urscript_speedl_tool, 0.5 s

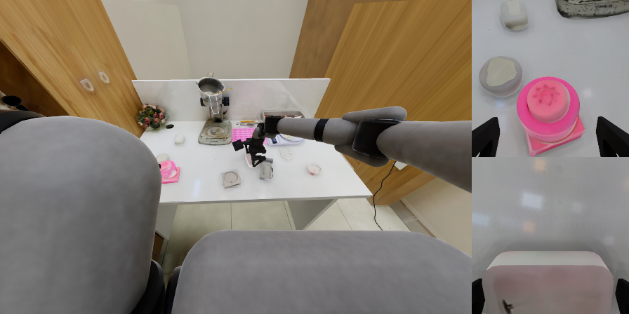R 79 511 487, -16 99 -4, -26 0 97, 89. L -309 390 335, 17 50 85, 98 0 -20, 66. Base. Camera 534, 0 72 70, 100 0 0

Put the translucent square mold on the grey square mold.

speedl(in_tool([0.001, -0.001, 0.005, 0.01, 0.00, 0.00]), a=5) # right
rq_move(9) # right
speedl(in_tool([0.000, 0.000, 0.000, 0.00, 0.00, 0.00]), a=5) # left
rq_move(62) # left
set_base([0.000, 0.000, 0.000])
